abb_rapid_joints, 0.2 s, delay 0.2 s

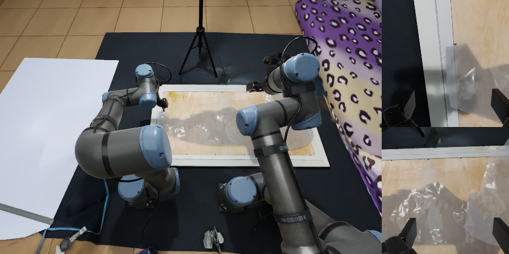R joints -73 -54 -112 -78 82 14, 369 -303 424, 47 0 -88, 0 -100 0, 88. L joints -77 -90 -121 -59 90 14, 449 199 126, -1 0 -100, -4 -100 0, 87. Camera -137 -40 1051, 46 3 -89, 4 -100 -1
T_ROB_R: MoveAbsJ [-73.2,-53.5,-111.6,-77.6,82.3,13.8], vmax, fine, tool0;
T_ROB_R: g_MoveTo 87.6;
T_ROB_L: MoveAbsJ [-77.2,-89.8,-121.5,-58.8,90.1,14.1], vmax, fine, tool0;
T_ROB_L: g_MoveTo 87.5;

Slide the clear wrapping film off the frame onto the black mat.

T_ROB_L: MoveAbsJ [-77.2,-90.3,-121.8,-58.1,90.1,14.2], vmax, fine, tool0;
T_ROB_L: g_MoveTo 73.6;
